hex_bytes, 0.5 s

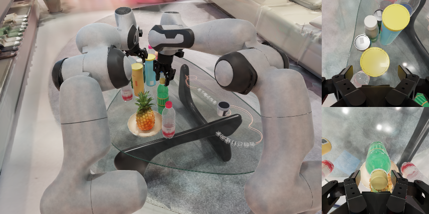R -6 660 917, -13 98 -11, 67 1 -74, 57. L -151 636 1071, 4 94 33, 99 1 -14, 85. Camera 879, -1 68 74, 100 2 0

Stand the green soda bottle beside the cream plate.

8058048047FD7F3805FFF800800800800800800000
